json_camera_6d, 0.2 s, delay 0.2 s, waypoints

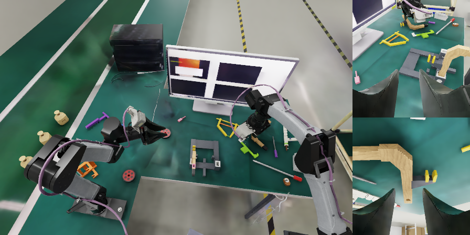R 407 51 983, 9 52 85, -58 -66 47, 39. L -54 55 810, 97 -22 8, 23 77 -60, 29. Camera 869, 0 -61 -79
{"right": {"position": [0.407, 0.051, 0.983], "rotation": [-0.806, 0.540, -0.243, -0.584, -0.659, 0.473], "gripper": 0.039}, "left": {"position": [-0.054, 0.055, 0.810], "rotation": [-0.068, -0.601, -0.797, 0.227, 0.768, -0.599], "gripper": 0.029}}

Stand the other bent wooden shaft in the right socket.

{"right": {"position": [0.412, 0.066, 1.005], "rotation": [-0.809, 0.532, -0.250, -0.580, -0.650, 0.491], "gripper": 0.038}, "left": {"position": [-0.054, 0.056, 0.810], "rotation": [-0.066, -0.593, -0.803, 0.220, 0.776, -0.591], "gripper": 0.029}}
